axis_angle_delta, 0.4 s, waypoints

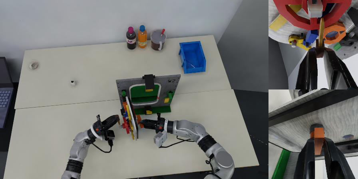R 325 -14 184, 26 94 -20, 39 8 92, 11. L 346 92 224, 38 -85 36, 89 23 -39, 9. Camera 79 22 1017, 44 -2 -90, -8 -100 -2

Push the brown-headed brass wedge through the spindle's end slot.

right position: 0.0 0.0 0.0; gripper: 0.0
left position: -0.1 -0.6 0.8; rotation: -0.54 -0.69 -0.48 2.8; gripper: 0.0
